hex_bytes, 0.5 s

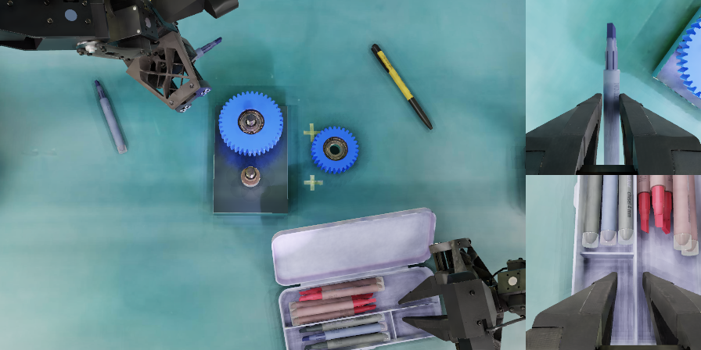R 209 787 -14, -67 73 -13, -18 1 98, 16. L -82 689 292, 32 92 22, 56 0 -83, 10. Camera 804, 2 98 21, 100 -2 0

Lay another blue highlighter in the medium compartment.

7F9800807800800800C027FFBBA7907A78058CDFFF
